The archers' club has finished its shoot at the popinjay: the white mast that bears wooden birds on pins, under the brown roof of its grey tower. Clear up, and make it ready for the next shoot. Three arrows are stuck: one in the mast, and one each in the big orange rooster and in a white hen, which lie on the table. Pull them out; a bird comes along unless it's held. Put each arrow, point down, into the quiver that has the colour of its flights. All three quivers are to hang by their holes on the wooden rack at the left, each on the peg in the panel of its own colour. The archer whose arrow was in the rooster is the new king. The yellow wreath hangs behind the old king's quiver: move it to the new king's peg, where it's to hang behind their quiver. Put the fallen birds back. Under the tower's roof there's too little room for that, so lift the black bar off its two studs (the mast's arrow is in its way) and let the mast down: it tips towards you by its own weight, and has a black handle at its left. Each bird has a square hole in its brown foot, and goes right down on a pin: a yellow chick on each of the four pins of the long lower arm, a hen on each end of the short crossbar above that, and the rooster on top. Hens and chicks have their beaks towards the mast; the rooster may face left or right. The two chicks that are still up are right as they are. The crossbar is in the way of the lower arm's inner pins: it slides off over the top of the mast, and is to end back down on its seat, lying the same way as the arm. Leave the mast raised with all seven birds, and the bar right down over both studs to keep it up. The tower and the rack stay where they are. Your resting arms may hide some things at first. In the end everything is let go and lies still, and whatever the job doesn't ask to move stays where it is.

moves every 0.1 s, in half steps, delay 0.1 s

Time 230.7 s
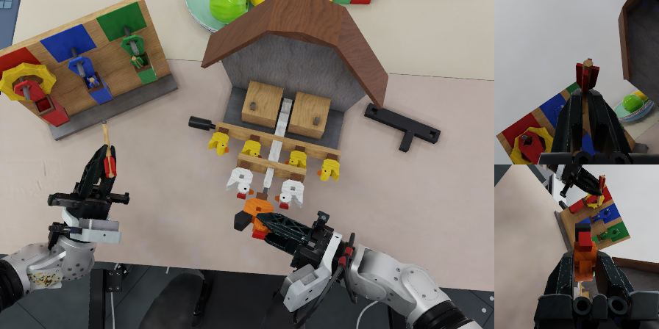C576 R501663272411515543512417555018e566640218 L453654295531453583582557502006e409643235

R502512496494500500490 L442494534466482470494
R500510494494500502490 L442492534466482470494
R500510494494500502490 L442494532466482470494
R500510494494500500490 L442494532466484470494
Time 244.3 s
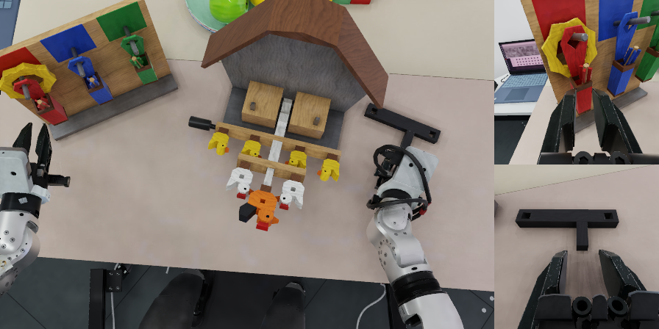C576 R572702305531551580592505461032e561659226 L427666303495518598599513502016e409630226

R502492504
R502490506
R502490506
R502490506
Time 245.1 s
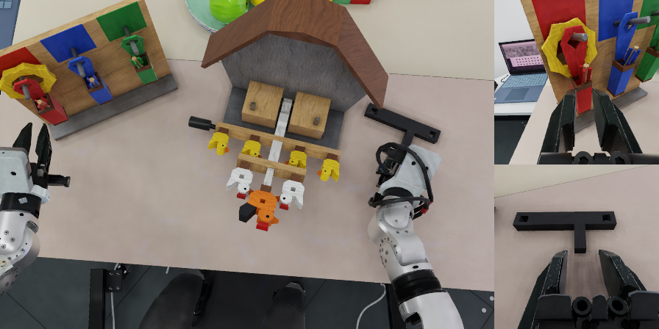C576 R573702305531551580592506460032e561660227 L427666303495518598599513502016e409630226

R503506514
R506514526
R512524531
R516530527
R515526519
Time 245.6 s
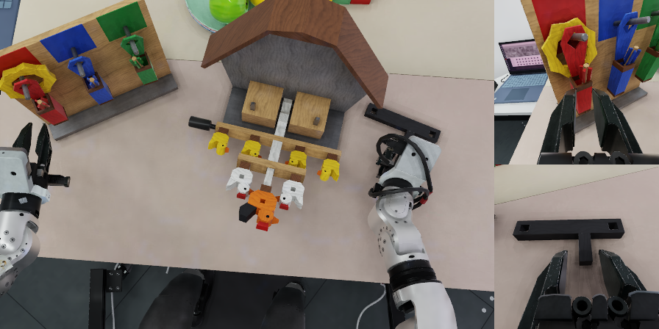C576 R574703311531549581592507460032e559661230 L427666303495518598599513502016e409630226

R513520513
R506514504
R500508502
R496506500498498498467
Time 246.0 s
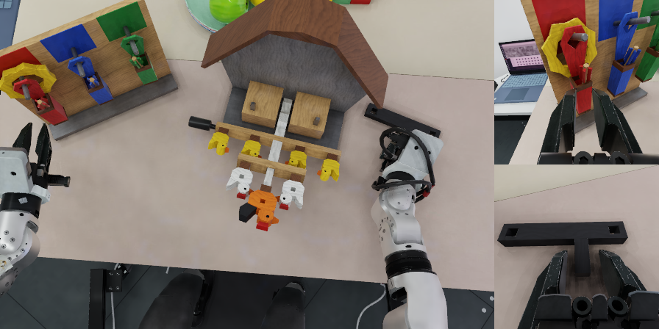C576 R576705313532550581591506460032e557662233 L427666303495518598599513502016e409630226

R496506500498498500467
R496506500498498500481
R496504498498498500487
R496504498498498500487
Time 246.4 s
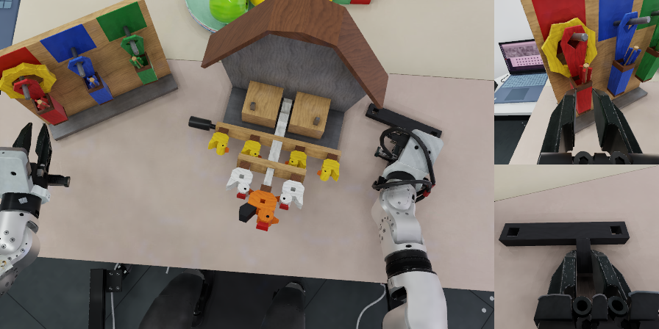C576 R576705313532550581591506460014e557662233 L427666303495518598599513502016e409630226

R496504498498498500487
R498504498
R498504498
R498504498
R498504498
R498490498
R498476498
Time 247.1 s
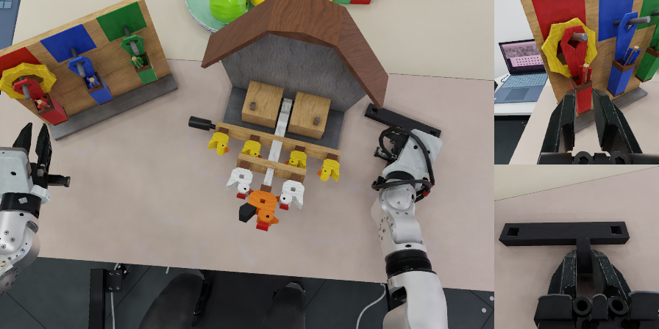C576 R575705313531550581592505461014e557662233 L427666303495518598599513502016e409630226

R500456500
R504438502
R506448504506504500490
R502466506506504502490
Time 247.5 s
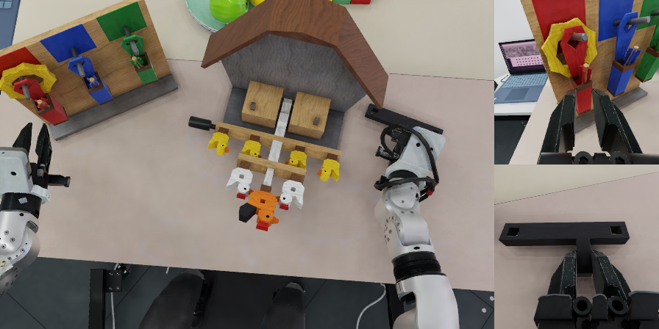C576 R575699312530553580593504462014e559659232 L427666303495518598599513502016e409630226

R503480508506504502490
R506482506506504500490
R509482507506504500490
R509482507506504500490
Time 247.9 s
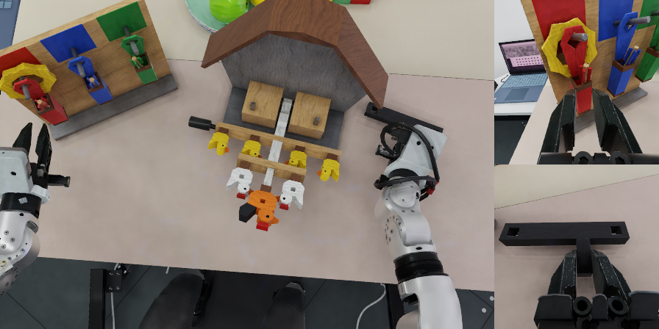C576 R574699312530553579592505462014e559658232 L427666303495518598599513502016e409630226

R508486505506504500490
R506490504
R504494502
hold
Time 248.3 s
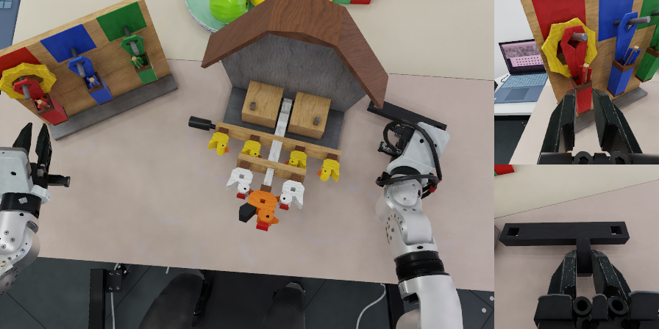C576 R575697313531551580592506461014e559658232 L427666303495518598599513502016e409630226

hold
hold
L512504501503504508515
L526508502505510516515
L546516503508518527509
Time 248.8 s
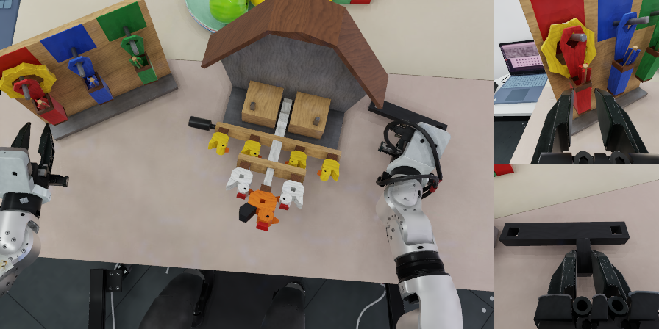C576 R575697313531551580592506461014e559658232 L429666304497517599599516500030e409631227

L558522502511522533500
L564524501511524537500
L564524501511524539500
L562524503511524541500
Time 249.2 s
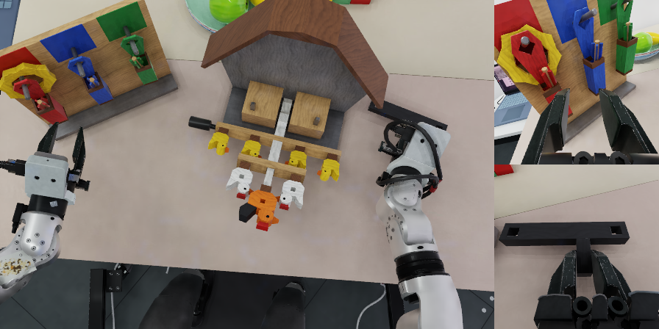C576 R575697313531551580592506461014e559658232 L439670304508512599593535488030e409636231

L564522503513524541500
L562520503515524541500
L562520503515524541500
L560520503513524541500
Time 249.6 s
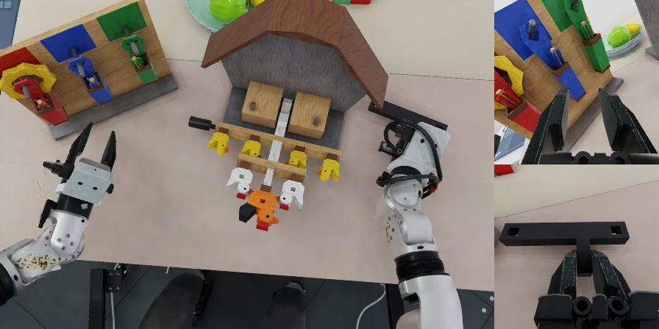C576 R575697313531551580592506461014e559658232 L449675305521507598580556479030e410641236

L558522504513524541500
L552522504513524541500
L552524504513526539500
L546522505513524539500
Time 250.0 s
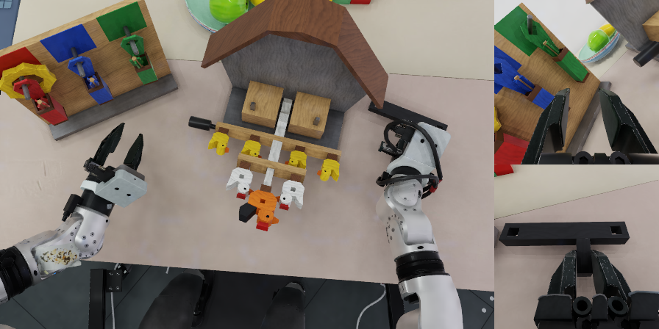C576 R575697313531551580592506461014e559658232 L458678306533506594562574473030e412645241

L544524503513524539500
L540522503513524541500
L538522505513526539500
L536522505513526539500
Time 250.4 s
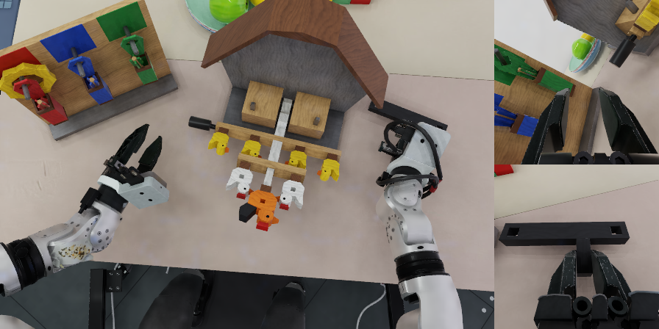C576 R575697313531551580592506461014e559658232 L464682307545509589539587471030e414647245

L536524505513526539500
L536522503513524537500
L532518504512520531500
L526514504510516525500
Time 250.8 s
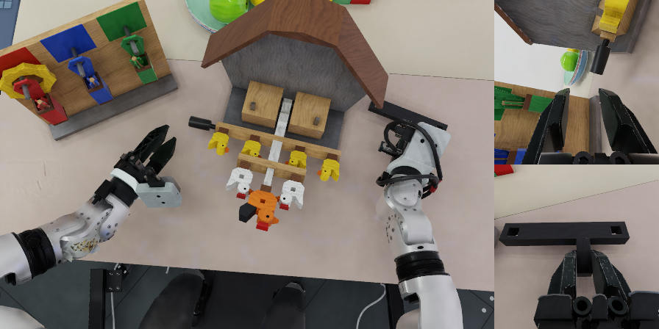C576 R575697313531551580592506461014e559658232 L469686308555514583516595474030e417648248

L516508503507512517500
L514504503505510514500
L516504503505510514500e504508504
L520504502507512514500e506508506
